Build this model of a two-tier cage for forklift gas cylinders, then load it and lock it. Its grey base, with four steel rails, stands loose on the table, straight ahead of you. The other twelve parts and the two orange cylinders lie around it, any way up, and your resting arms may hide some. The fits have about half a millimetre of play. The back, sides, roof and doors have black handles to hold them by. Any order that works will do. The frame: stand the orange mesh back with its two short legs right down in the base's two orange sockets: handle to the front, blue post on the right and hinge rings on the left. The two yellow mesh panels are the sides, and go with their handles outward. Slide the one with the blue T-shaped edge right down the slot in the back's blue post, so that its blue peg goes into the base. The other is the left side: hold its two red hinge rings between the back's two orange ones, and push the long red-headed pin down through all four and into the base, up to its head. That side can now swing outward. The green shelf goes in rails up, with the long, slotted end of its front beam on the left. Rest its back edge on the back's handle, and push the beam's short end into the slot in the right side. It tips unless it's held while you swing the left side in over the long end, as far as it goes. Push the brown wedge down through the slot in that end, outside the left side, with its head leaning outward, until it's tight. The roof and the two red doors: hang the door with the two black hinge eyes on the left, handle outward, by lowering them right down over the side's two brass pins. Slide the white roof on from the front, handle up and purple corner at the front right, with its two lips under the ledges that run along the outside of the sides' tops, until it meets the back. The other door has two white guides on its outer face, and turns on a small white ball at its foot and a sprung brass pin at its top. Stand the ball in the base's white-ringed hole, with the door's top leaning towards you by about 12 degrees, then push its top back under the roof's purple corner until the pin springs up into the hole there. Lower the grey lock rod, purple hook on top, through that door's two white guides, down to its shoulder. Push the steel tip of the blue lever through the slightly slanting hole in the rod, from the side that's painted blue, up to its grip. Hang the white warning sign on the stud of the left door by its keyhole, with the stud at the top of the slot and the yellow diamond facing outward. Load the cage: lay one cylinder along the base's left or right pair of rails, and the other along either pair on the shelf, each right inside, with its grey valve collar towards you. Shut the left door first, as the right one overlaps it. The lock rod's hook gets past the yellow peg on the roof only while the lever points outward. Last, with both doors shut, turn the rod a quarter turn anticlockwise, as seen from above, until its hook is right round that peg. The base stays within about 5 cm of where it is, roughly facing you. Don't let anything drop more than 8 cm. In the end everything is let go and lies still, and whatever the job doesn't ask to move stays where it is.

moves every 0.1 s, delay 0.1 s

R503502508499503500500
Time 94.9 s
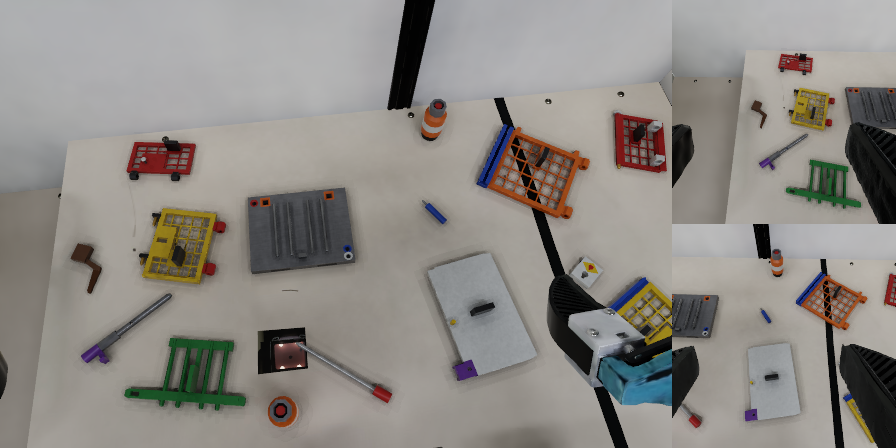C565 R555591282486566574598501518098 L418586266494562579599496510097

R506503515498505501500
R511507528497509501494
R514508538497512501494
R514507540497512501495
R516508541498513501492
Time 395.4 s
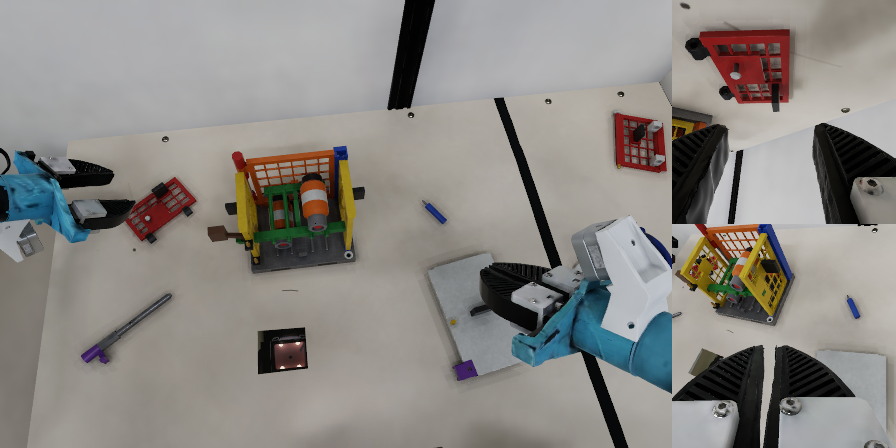C565 R537620292444561556582532547006 L414653337552571547432501574052

L503506498498499497500
L503506498498499497500
L503506498
L502505498
L501503499
hold
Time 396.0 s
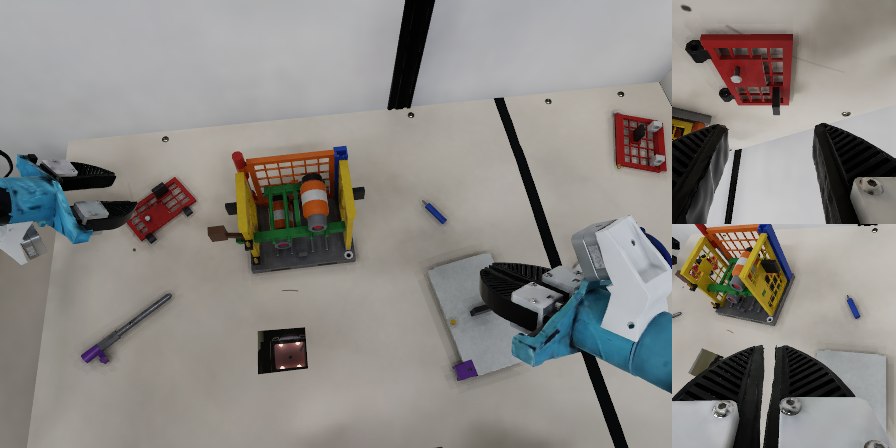C565 R537620292444561556582532547006 L415654336553571547432503573052

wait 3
L505503502
L509506505
L513512510500501500479
L517516514500501500479
L515513512501502501488
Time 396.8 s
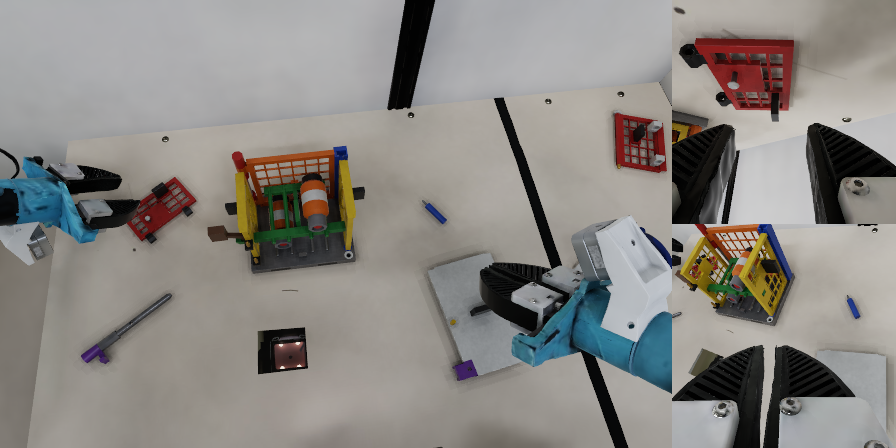C565 R537620292444561556582532547006 L417658338554571546431506573033

L513509513502501501492
L511506514503501501493
L510505514
L508503512
L507502510
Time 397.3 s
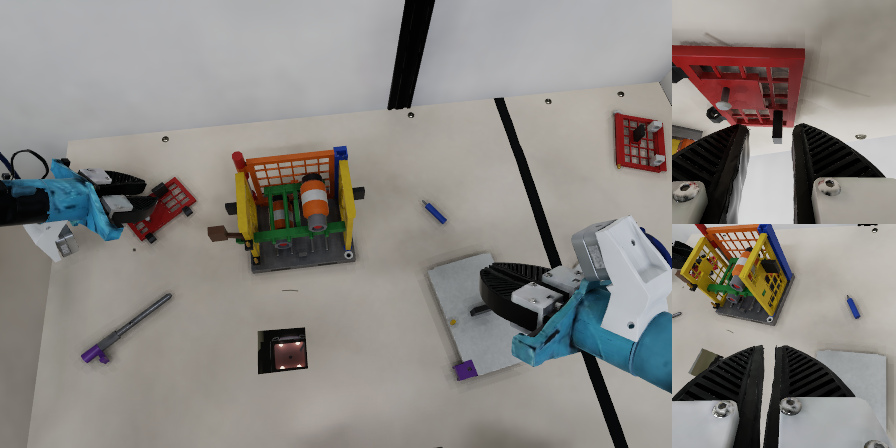C565 R537620292444561556582532547006 L421663340555570545432506573026

L506501509
L507501509
L507502509
L506500509
L505500508
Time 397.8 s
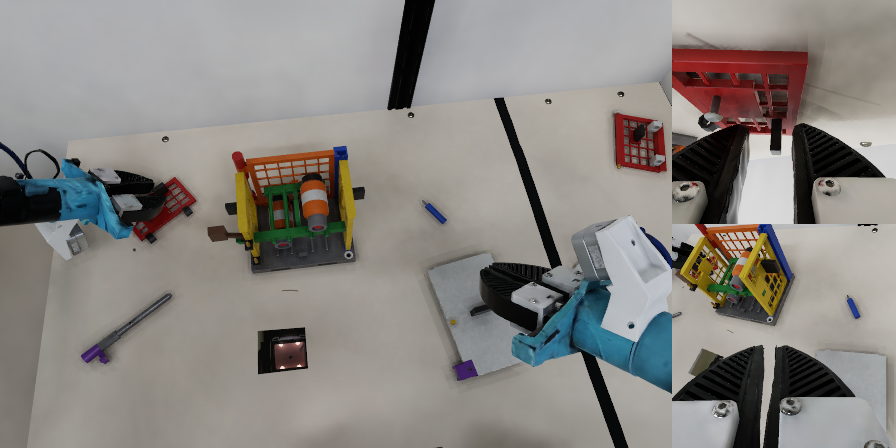C565 R537620292444561556582532547006 L423666342555570545432506573026

L505499508
L504498507
L504498506
L503498505
L503498504
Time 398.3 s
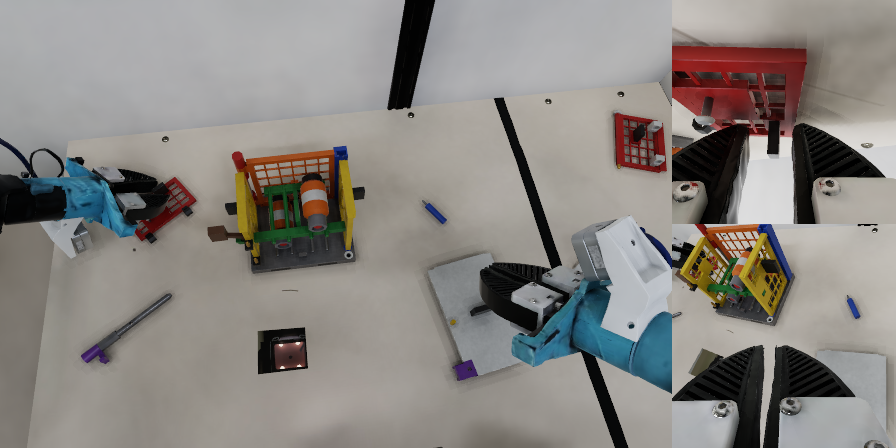C565 R537620292444561556582532547006 L424666343555570546432506573026

L502498503
L501498502
L500498501
hold
hold
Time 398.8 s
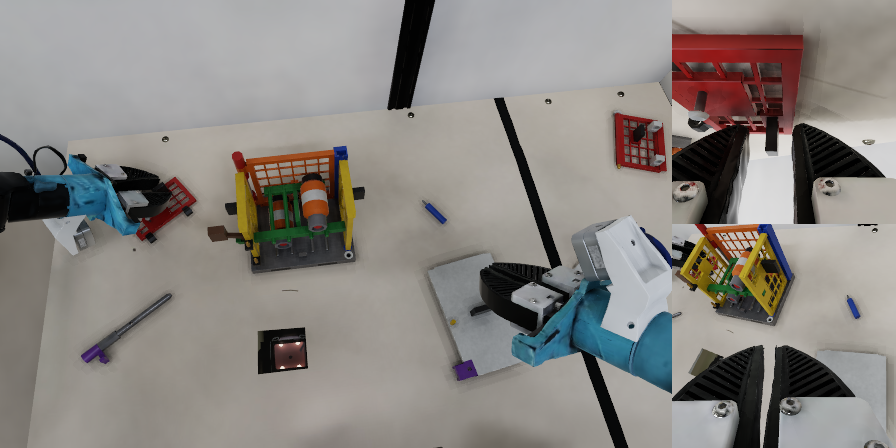C565 R537620292444561556582532547006 L425666344554570546432504574026

hold
L500499500500500500474
L500499500500500500474
L500499500500500500488
L500499500500500500494
L500499500500500500494
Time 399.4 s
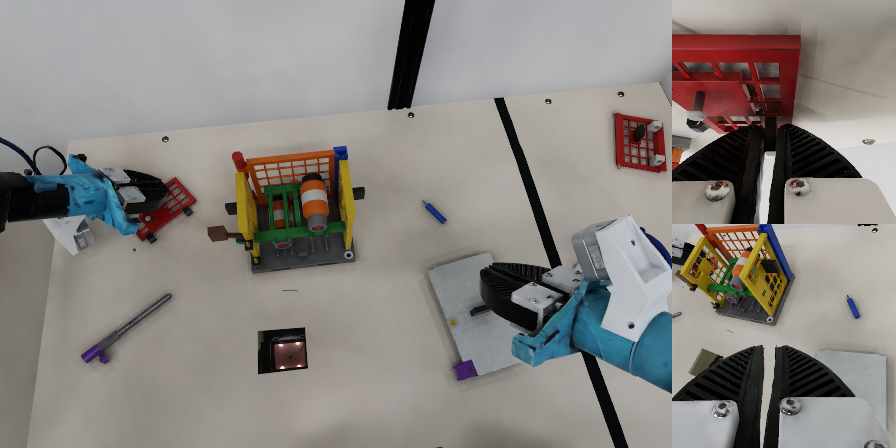C565 R537620292444561556582532547006 L425666344554570546432504574007

L500499500500500500494
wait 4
L500494499
L500488499
L507480492498502502494
L514473484498505504494
L523476473497509506494
L529483465495511507494
L530493460494511508494
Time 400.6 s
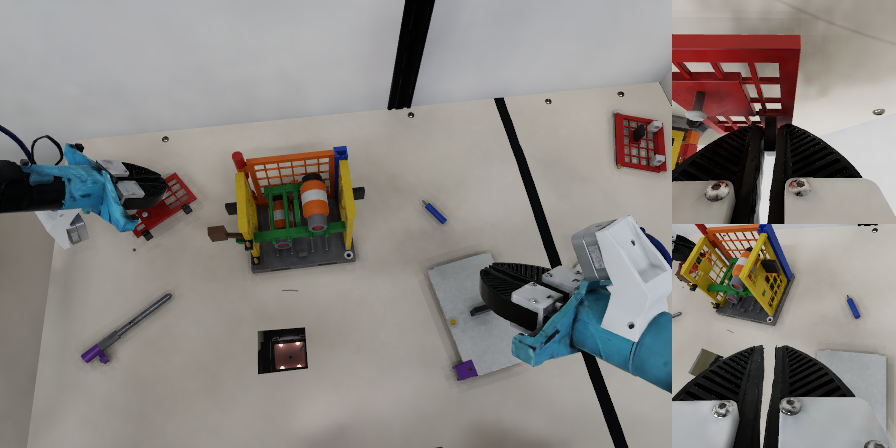C565 R537620292444561556582532547006 L428658341552573544436500577007

L528498457493511509493
L525499455494511510494
L523499455495511510493
L515500468496508507493
L513501468497508507494
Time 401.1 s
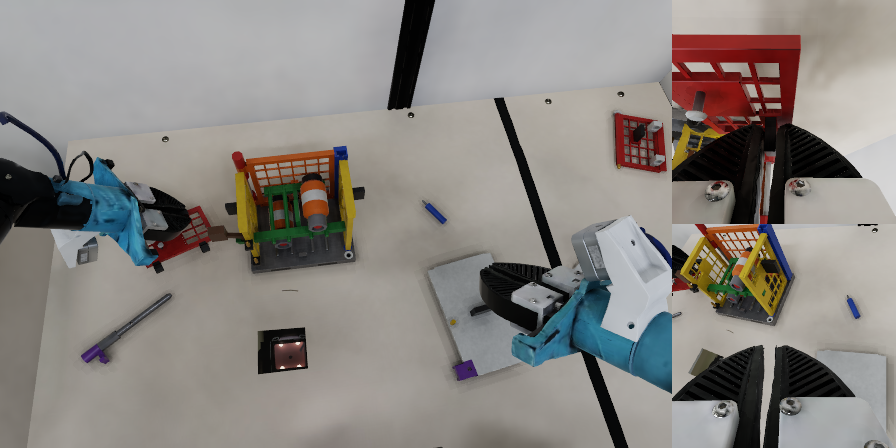C565 R537620292444561556582532547006 L440655325547583530451497587007

L512501463497509509493
L514501455497510511493
L510501467497507508493
L508501467498508508494
L507502463498510510493
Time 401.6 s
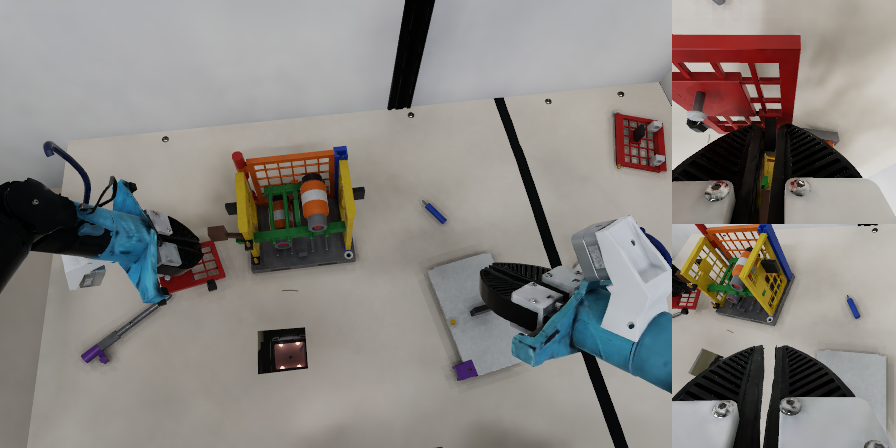C565 R537620292444561556582532547006 L445655312542588522462495592007

L507502459498511511493
L509502460498514513493
L510503461499516514493
L512502466499518515493
L512502471500519515493
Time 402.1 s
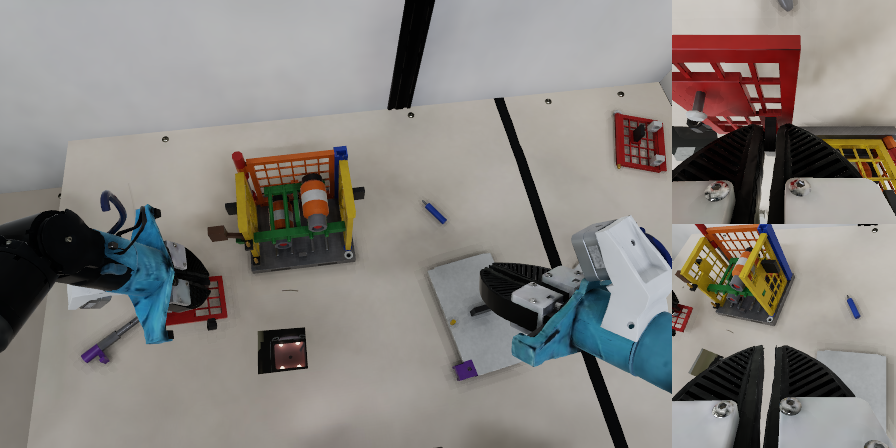C565 R537620292444561556582532547006 L450654299531594515482490598007

L510500475500520515494
L508500476501520515493
L507498478501520516494
L506496480502519516493
L504494482503519516493
